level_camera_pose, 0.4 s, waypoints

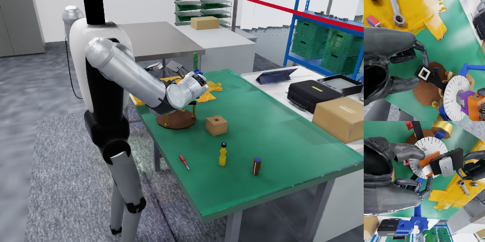R -11 602 1321, -56 78 27, 43 -1 90, 40, tips 75 130 70, 41 141 146, 26 99 68, 2 107 72, -20 113 68. L -95 666 1440, 51 34 -79, -84 0 -54, 30, tips 51 -124 90, 6 -131 147, -8 -97 68, -29 -99 69, -49 -97 67. Camera 768, 0 51 86, 100 0 0
R497650580444578527543499590040t500500500i500500500m500500500r500500500l500500500 L476666610551534421416500446030t500500500i500500500m500500500r500500500l500500500

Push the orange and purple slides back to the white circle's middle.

R497650580450578537559499581000 L476667610550535421416500446000
